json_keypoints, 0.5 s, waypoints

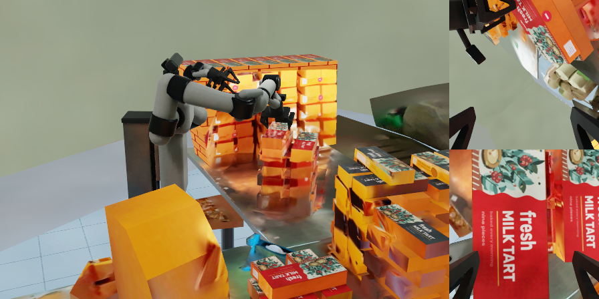R 451 180 389, 14 46 -88, 96 -26 2, 89. L 263 332 522, 85 -23 -47, -22 66 -72, 89. Base. Camera 300 -1807 1009, -4 94 -34, 100 4 0
{"right": {"points": [434.0, 125.0, 494.3, 398.0, 194.2, 388.0, 503.5, 165.4, 389.7]}, "left": {"points": [160.6, 359.1, 578.0, 250.9, 368.1, 482.4, 275.1, 296.0, 561.0]}, "base": [0.0, 0.0, 0.000]}

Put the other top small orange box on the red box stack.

{"right": {"points": [437.4, -59.0, 490.4, 409.0, 12.5, 383.1, 512.1, -25.2, 386.9]}, "left": {"points": [160.6, 359.0, 578.1, 250.9, 368.1, 482.5, 275.1, 296.0, 560.9]}}
